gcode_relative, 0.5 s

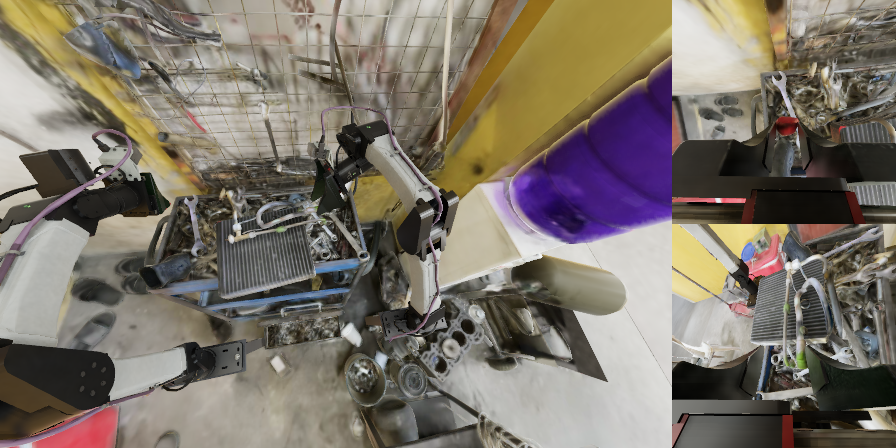R 348 -47 219, -30 89 -34, 88 13 -45, 66. L 414 376 203, 70 -6 -71, -12 -99 -3, 35. Camera 50 -6 731, 40 -15 -90, -17 -98 8

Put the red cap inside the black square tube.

T1 G91 G1 X0.3 Y0.3 Z0.0 A0.0 B0.0 C0.0 S66.8
T2 G91 G1 X-73.8 Y34.4 Z25.7 A0.0 B1.5 C-12.2 S0.0
